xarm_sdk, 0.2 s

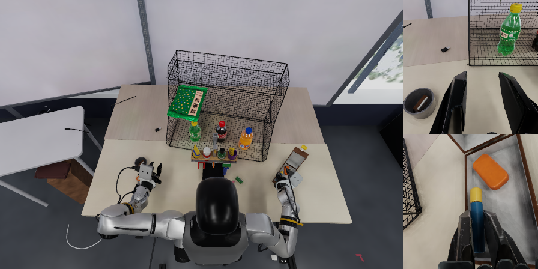R 276 -331 22, 78 -18 -60, -55 -67 -50, 12. L 270 240 160, 95 -20 -24, -21 -98 -1, 30. Camera -150 38 1027, 55 1 -83, 0 -100 -1
right.set_servo_cartesian([275.8, -331.5, 21.9, -140.5, -38.6, -66.2])
right.set_gripper_position(120)
left.set_servo_cartesian([270.4, 239.8, 159.7, -178.1, -76.1, -13.8])
left.set_gripper_position(315)

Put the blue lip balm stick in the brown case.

right.set_gripper_position(242)
left.set_servo_cartesian([270.5, 239.6, 159.7, -178.3, -76.1, -13.6])
left.set_gripper_position(317)
